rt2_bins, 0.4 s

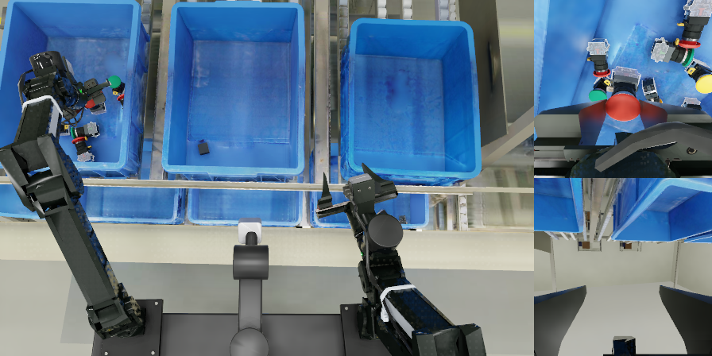R 303 -195 11, 95 24 -18, -25 97 -2, 84. L 544 430 -106, 44 4 -90, -40 90 -15, 37. Camera -7 -29 851, 33 0 -94, 0 -100 0

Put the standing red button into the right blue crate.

0 142 147 121 111 124 165 0 116 110 166 133 107 78 255
